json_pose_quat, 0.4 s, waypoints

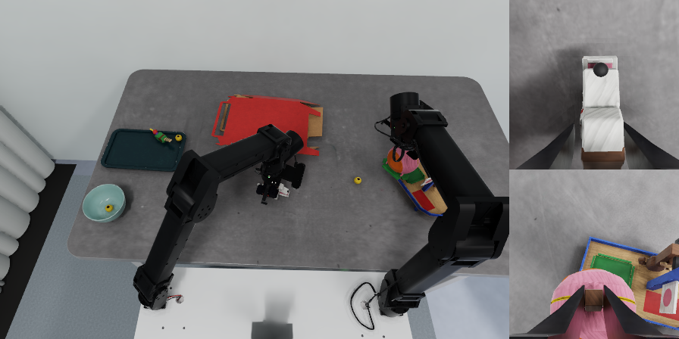R 387 -385 174, 39 -52 -76, -79 -61 1, 13. L 317 8 29, 1 1 -100, -96 27 -1, 34. Camera -137 34 872, 53 2 -85, 3 -100 -1
{"right": {"position": [0.387, -0.385, 0.174], "rotation": [0.158, 0.843, -0.413, 0.306], "gripper": 0.013}, "left": {"position": [0.317, 0.008, 0.029], "rotation": [0.007, -0.606, 0.795, -0.001], "gripper": 0.034}}

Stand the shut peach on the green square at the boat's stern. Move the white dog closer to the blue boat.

{"right": {"position": [0.388, -0.417, 0.182], "rotation": [0.217, 0.787, -0.468, 0.338], "gripper": 0.000}, "left": {"position": [0.313, 0.008, 0.027], "rotation": [0.000, -0.605, 0.796, 0.003], "gripper": 0.036}}
